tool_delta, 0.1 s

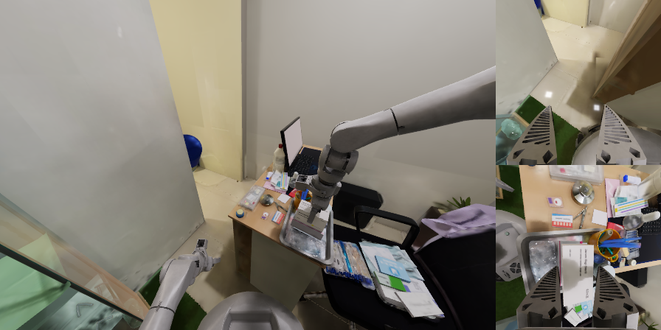R 300 516 418, 15 96 23, 52 -27 81, 92. L -213 859 368, -1 89 46, 100 2 0, 119. Base. Camera 642, 0 54 84, 100 -1 0

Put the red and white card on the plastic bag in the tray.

R515495481501501501501 L500500500500500500499 B500500500
